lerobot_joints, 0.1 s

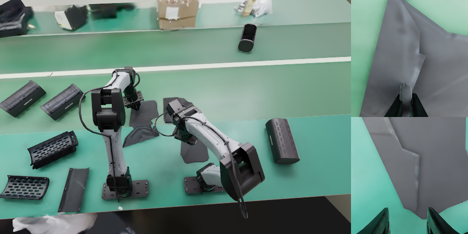R joints 28 70 50 -65 7 57, 185 -103 97, 13 -8 -99, -48 -88 1, 37. L joints -3 127 101 -65 4 -20, 418 147 31, -3 -7 -100, 30 -95 6, 9. Camera -155 -34 854, 52 -3 -85, -6 -100 0
{"right_j1.pos": 28.5, "right_j2.pos": 70.2, "right_j3.pos": 49.6, "right_j4.pos": -65.1, "right_j5.pos": 7.1, "right_j6.pos": 56.8, "right_grip.pos": 38, "left_j1.pos": -3.1, "left_j2.pos": 127.1, "left_j3.pos": 100.6, "left_j4.pos": -64.9, "left_j5.pos": 3.9, "left_j6.pos": -20.5, "left_grip.pos": 9}

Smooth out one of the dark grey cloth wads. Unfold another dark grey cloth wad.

{"right_j1.pos": 28.5, "right_j2.pos": 70.2, "right_j3.pos": 49.6, "right_j4.pos": -65.1, "right_j5.pos": 7.1, "right_j6.pos": 56.8, "right_grip.pos": 39, "left_j1.pos": -3.0, "left_j2.pos": 126.5, "left_j3.pos": 100.7, "left_j4.pos": -64.8, "left_j5.pos": 4.0, "left_j6.pos": -20.5, "left_grip.pos": 0}
